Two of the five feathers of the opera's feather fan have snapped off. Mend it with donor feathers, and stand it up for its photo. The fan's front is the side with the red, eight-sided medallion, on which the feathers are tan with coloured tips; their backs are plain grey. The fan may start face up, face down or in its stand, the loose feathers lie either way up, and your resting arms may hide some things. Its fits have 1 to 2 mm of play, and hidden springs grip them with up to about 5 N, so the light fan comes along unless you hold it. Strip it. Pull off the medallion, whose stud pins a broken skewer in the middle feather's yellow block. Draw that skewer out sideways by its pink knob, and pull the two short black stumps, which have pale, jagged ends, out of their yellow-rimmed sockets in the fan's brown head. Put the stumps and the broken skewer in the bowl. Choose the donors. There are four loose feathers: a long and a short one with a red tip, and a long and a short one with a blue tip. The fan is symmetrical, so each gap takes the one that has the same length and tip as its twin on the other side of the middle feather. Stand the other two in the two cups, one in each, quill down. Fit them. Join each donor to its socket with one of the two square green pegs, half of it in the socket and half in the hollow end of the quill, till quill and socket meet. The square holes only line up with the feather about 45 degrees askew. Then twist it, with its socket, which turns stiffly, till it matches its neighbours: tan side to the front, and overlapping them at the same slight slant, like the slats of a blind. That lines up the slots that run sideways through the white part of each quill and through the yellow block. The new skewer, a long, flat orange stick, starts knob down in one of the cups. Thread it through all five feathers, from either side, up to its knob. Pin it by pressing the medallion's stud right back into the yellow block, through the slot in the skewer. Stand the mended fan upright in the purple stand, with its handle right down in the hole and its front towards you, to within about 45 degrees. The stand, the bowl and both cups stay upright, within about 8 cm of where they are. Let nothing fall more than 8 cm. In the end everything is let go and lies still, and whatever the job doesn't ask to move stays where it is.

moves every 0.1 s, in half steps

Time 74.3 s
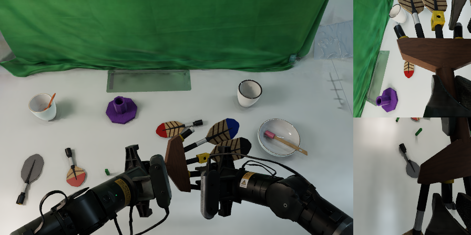C559 R513668305440569541500449586024 L492661306547568557521554418022

R484514512
R494504505
hold
hold
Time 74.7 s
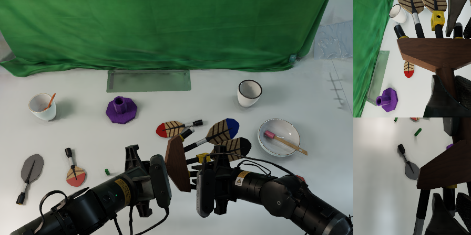C559 R512669307440568541500448586024 L492661306547568557521554418022

hold
R499498498502500499477
R499498498502500499477
R500500500502500499489
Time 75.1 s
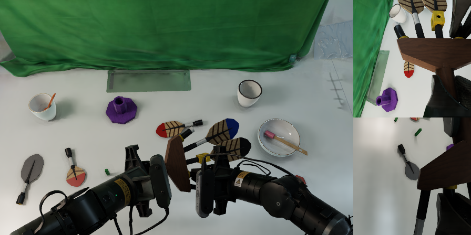C559 R512669306440568542500448585012 L492662306547568557521554418022

R500498500500500500489
R500498500500500500489
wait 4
R506500501
R511502502
R518504501
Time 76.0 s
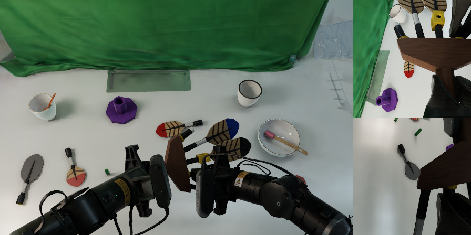C559 R512669306440568542500448585012 L492661306547568557521554418022

R524506502
R521508502
R520508500
R521508502
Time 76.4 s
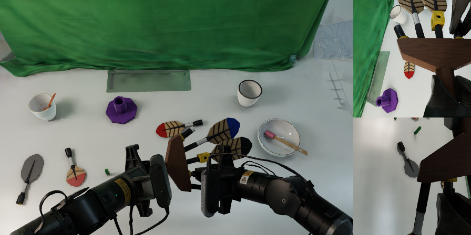C559 R514669307440568542500448585012 L492661306547567557521554419022

R521508502
R520506500
R519506499
R516504498
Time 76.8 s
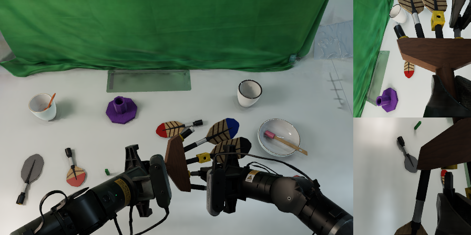C559 R517670308440568542500448585012 L492661306547568557521554418022

R510502497
R505500496
R503500498
R503500498
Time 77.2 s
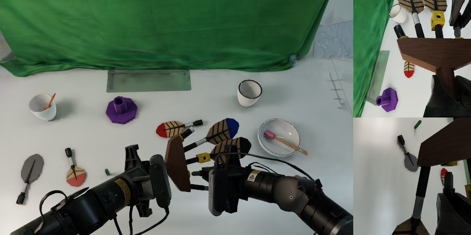C559 R518671308440568542499448585012 L492662306547568557521554418022

R502500496
hold
hold
hold
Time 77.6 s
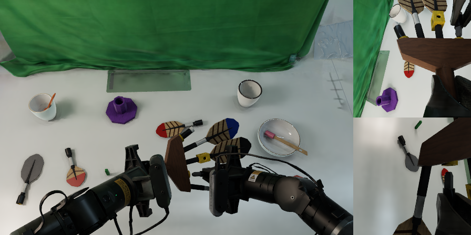C559 R518671307440568541500448585012 L492662306547568557521554418022

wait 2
R510494497
R521490495
R526466481
R526446468499498498490
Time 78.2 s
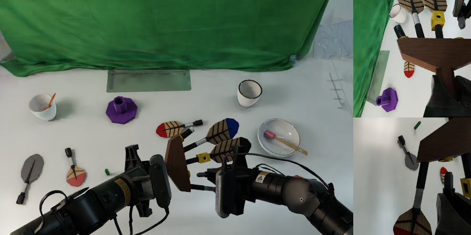C559 R521667305439568541500448586012 L492662306547568557521554418022

R562436479481520491490
R598434498465540483490
R631456526457564479490
R647478541457574479490
